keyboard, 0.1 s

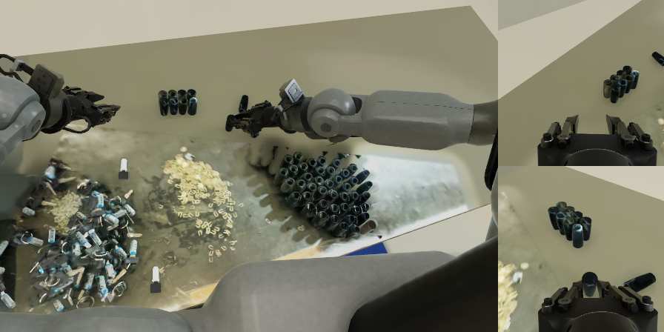R 127 820 565, -55 75 35, 53 -1 84, 24. L -166 733 514, 34 69 64, 87 3 -49, 44. Camera 869, 18 87 46, 98 -20 0

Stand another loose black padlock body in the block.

R> r1 x24
